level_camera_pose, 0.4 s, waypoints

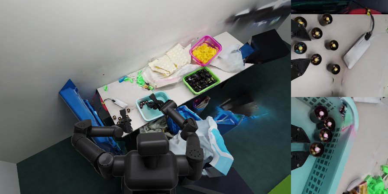R 34 1360 733, -49 74 46, 68 -1 73, 16. L -190 1301 545, -21 79 58, 94 0 33, 37. Camera 1388, 0 86 51, 100 0 0
R509840433451574546568499573016 L453825386479579558594500533037

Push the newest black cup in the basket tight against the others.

L452828386479579558594500533039
